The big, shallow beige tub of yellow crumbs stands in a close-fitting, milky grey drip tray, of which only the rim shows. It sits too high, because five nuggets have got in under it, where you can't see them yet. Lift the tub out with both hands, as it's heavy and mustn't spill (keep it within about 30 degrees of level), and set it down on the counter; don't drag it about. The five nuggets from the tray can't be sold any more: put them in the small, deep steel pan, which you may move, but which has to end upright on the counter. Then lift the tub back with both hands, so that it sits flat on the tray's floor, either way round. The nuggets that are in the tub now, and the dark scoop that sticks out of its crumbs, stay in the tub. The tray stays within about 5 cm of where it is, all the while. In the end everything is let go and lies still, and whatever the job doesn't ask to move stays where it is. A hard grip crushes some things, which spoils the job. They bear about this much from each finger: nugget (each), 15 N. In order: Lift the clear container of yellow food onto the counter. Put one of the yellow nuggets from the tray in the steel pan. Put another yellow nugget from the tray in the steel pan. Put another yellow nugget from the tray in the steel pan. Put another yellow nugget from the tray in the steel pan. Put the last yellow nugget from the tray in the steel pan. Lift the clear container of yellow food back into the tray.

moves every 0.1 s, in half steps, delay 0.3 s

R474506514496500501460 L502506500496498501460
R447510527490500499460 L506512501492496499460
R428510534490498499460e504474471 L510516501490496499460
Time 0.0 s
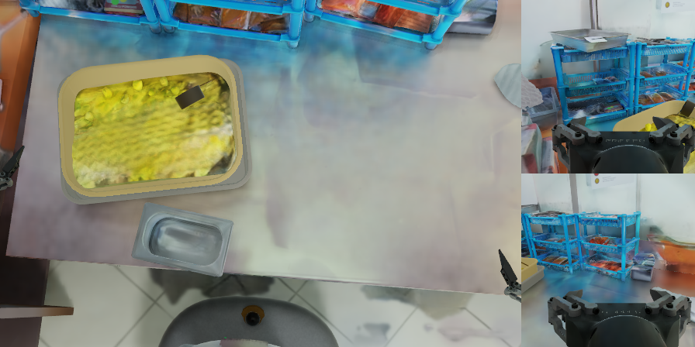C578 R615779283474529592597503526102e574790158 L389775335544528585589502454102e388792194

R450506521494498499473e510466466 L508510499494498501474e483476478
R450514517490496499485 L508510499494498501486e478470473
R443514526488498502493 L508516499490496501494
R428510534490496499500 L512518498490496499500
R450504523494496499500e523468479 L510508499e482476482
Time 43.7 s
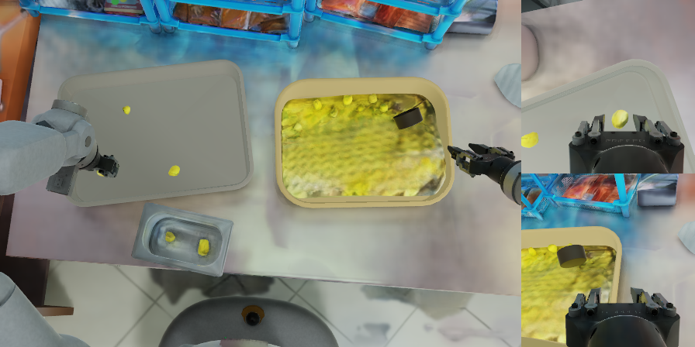C578 R602816330476582552597522511046e629697221 L418836323500600502404500527045e399679284

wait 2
L500500500500500500495
L502500500500500500495
L500500500500500500494
L500500500500500500494
L500500500500500500494
L500500500500500500494
L500500500500500500494
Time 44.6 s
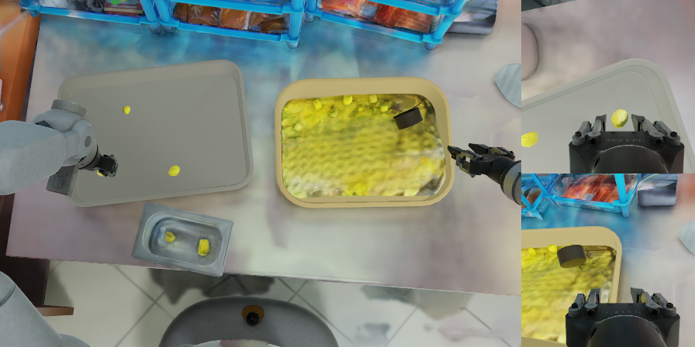C578 R602816330476582552597522511046e629697221 L419836323501600502404500527039e399679284

L500500500500500500494
L500500500500500500494
L500500500500500500494
L500500500500500500494
L500500500500500500494
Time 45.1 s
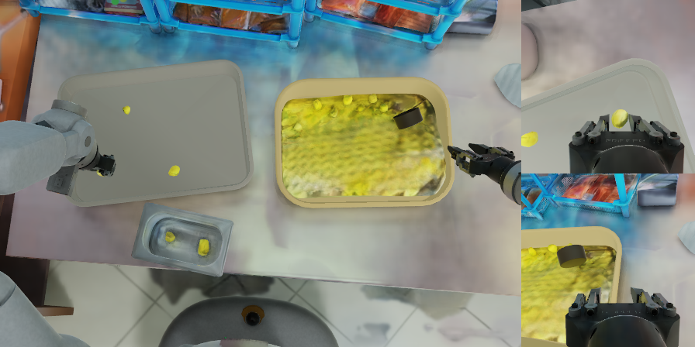C578 R602816330476582552597522511046e629697221 L419836323501600502404500527030e399679284

L500500500500500500494
L500500500500500500495
L500500500500500500495
L504456498500500500507
L505412495
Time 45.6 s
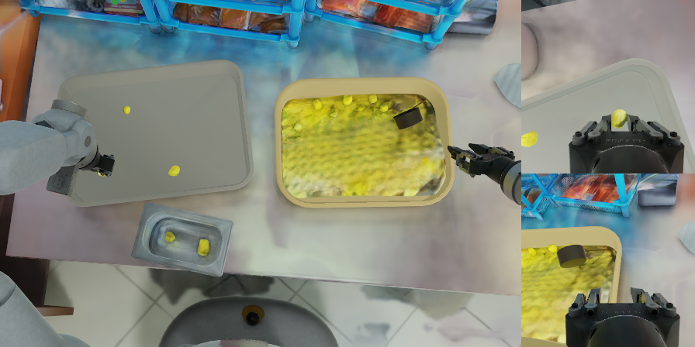C578 R602816330476582552597522511046e629697221 L419836323501600502404500527024e399678283

L515394492
L520398481e537420441
L521400477e551420439
L519400477
L510442483
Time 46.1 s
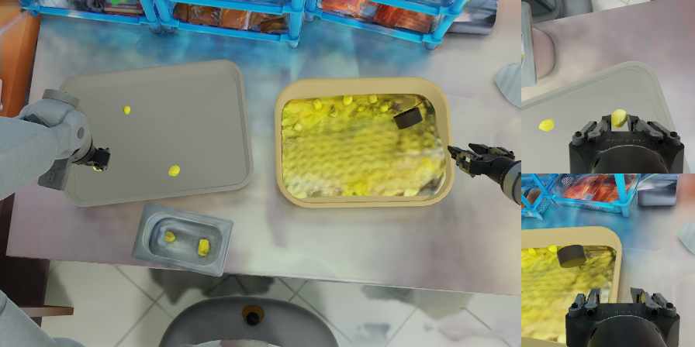C578 R602816330476582552597522511046e629697221 L420819323501600503404500526024e399668275

L505484491e513486488
L501502490e510496503
L501502496
L499502496
L501502496
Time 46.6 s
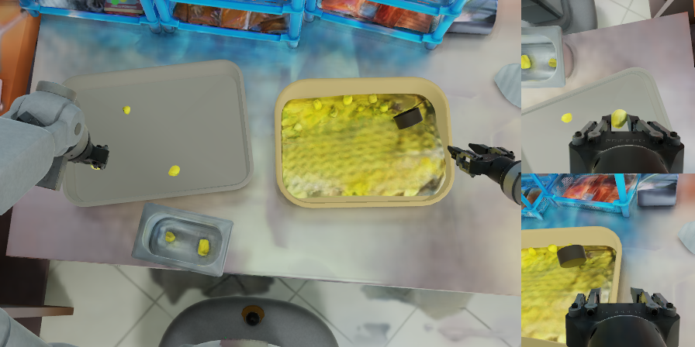C578 R602816330476582552597522511046e629697221 L423803320501600503404500527024e406656265

hold
hold
hold
hold
L514502498e502500502
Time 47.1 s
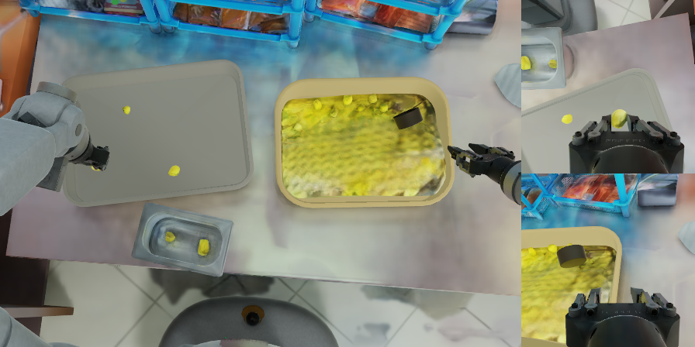C578 R602816330476582552597522511046e629697221 L423804319501600502404500527024e407656265

L551506491503500496500e506500503
L598510477505502491500e515498506
L625512452503500492500e521498509
L630514429501498496500e526498513
L617516404498498498500e528498513
L592516387494496503500e528498513
L560512385493494507500e524498511
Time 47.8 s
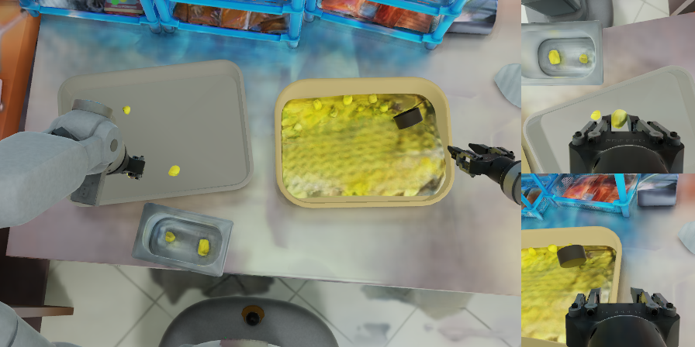C578 R602816330476582552597522511046e629697221 L444806314505600506403504524024e410656266

L536508401493498509500e519500508
L516504435495500507500e511500505
L507502473e504500501
L501500496
hold
